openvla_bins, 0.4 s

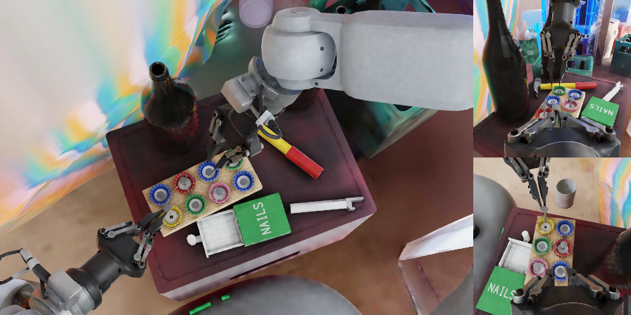R -40 11 980, -41 52 75, -59 -78 22, 16. L -114 87 948, 58 -54 61, 77 62 -18, 4. Camera 1389, 0 -27 -96

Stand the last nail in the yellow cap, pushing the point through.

128 128 128 128 128 128 43 127 129 132 129 128 128 0
